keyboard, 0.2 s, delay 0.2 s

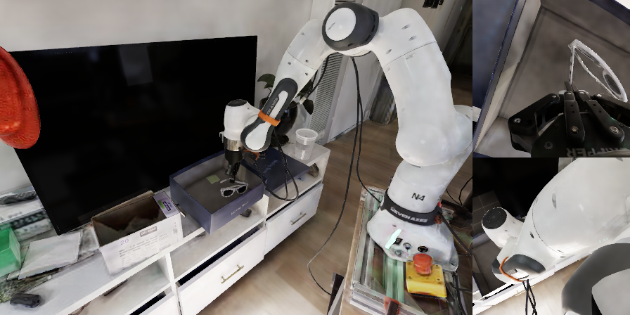R 2 642 839, -3 100 2, -35 1 -94, 3. Camera 736, 1 53 85, 100 -3 0

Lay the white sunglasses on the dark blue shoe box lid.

> a2 r14 x2
